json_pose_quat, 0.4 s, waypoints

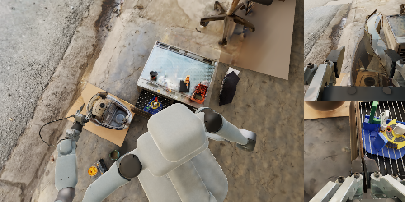R 184 -87 172, 51 39 -77, 62 -79 1, 5. L 465 333 458, 71 -64 -29, -70 -70 -15, 52. Camera 23 89 1531, 23 -13 -96, -49 -87 0
{"right": {"position": [0.184, -0.087, 0.172], "rotation": [0.106, -0.888, -0.310, -0.323], "gripper": 0.005}, "left": {"position": [0.465, 0.333, 0.458], "rotation": [0.169, 0.725, -0.347, 0.570], "gripper": 0.052}}

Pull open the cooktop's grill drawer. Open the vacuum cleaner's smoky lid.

{"right": {"position": [0.182, -0.084, 0.171], "rotation": [0.111, -0.888, -0.307, -0.324], "gripper": 0.000}, "left": {"position": [0.494, 0.354, 0.458], "rotation": [0.201, 0.743, -0.312, 0.557], "gripper": 0.051}}
